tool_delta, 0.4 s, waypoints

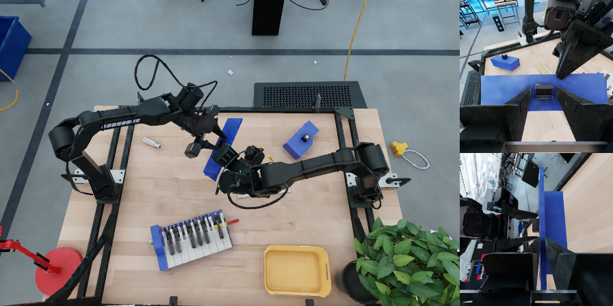R -24 821 370, -46 46 76, 53 83 -18, 8. L -45 822 417, 76 58 -29, -38 5 -92, 43. Camera 1013, -1 91 42, 100 2 0

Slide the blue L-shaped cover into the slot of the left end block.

R500500500500500500492 L500500500500500500473
